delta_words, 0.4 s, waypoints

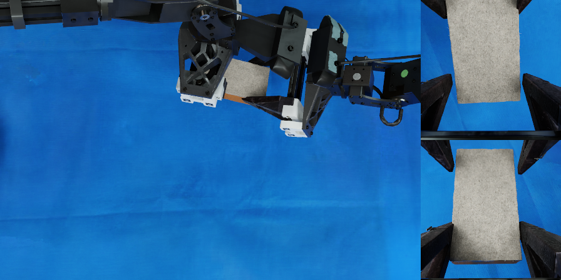R 67 676 254, -90 39 18, 19 -2 98, 54. L 9 653 263, 10 100 -2, -22 0 -98, 62. Camera 776, 1 97 23, 100 -1 0

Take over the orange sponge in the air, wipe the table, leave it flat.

R right 2 down 19 tipnear 1 tipright 5 close 11 L left 17 up 47 near 3 tipaway 0 open 1
